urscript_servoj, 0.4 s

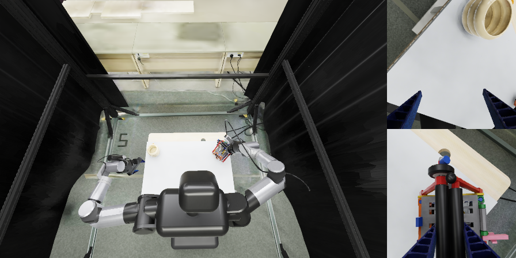R joints -71 -79 92 -89 66 -28 58, 442 -293 195, 35 37 -86, 69 -72 -3, 36. L joints 12 80 1 -102 95 58 41, 291 401 211, 23 -28 -93, 71 -61 36, 85. Camera 40 -1 1440, 42 -1 -91, -2 -100 1
servoj([-1.2319, -1.3734, 1.6002, -1.5483, 1.1565, -0.4934, 1.0042]) # right
rq_move(167) # right
servoj([0.2115, 1.3927, 0.0098, -1.7787, 1.6652, 1.0204, 0.7218]) # left
rq_move(45) # left

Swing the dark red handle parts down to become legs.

servoj([-1.2118, -1.3548, 1.5989, -1.5276, 1.1494, -0.4794, 0.9880]) # right
rq_move(255) # right
